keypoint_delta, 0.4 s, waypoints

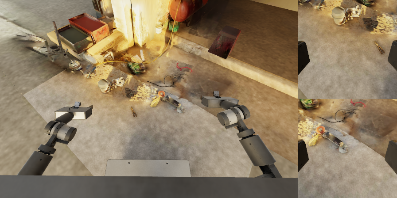R 388 670 459, 1 70 72, 100 0 -1, 86. L -413 711 413, -4 68 73, 100 4 1, 86. Base. Camera 1244, 0 83 56, 100 0 0

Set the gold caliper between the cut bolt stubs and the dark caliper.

R500500500500501499500500500 L500500500500500500500500500 B519497480
